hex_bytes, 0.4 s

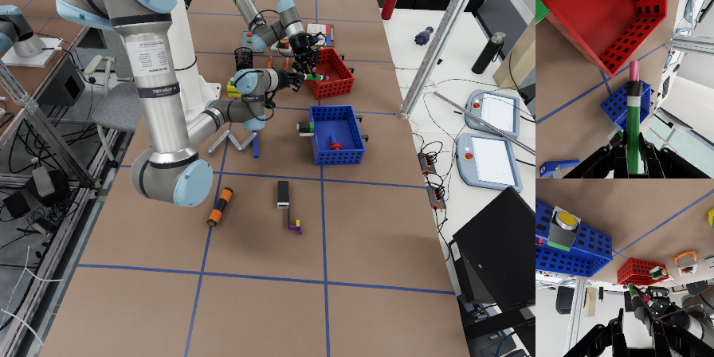R 122 777 1021, 61 45 65, -70 -7 71, 40. L 193 835 1114, 37 56 -74, 71 -69 -17, 22. Camera 1014, 1 82 58, 100 -1 0

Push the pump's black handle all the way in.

7DB7E08148718E385D8BB8BB5AA47C8577CA960FFD
